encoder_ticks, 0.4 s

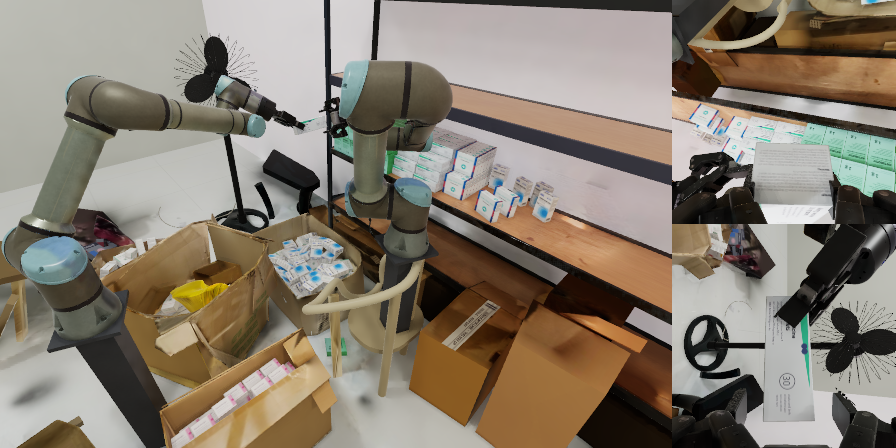R joints 63 -116 151 -180 -42 66, 453 -334 964, 83 42 -38, 36 12 92, 72. L joints 36 -49 70 -160 -129 4, 485 -245 943, -16 -84 -52, 93 5 -37, 52. Camera -802 60 1399, 77 -27 -57, -33 -94 0
2762,730,3764,-2,1569,2798,72,2457,1495,2840,230,579,2092,52

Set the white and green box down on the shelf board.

2843,853,3726,-113,1499,2843,72,2457,1495,2840,230,579,2092,12
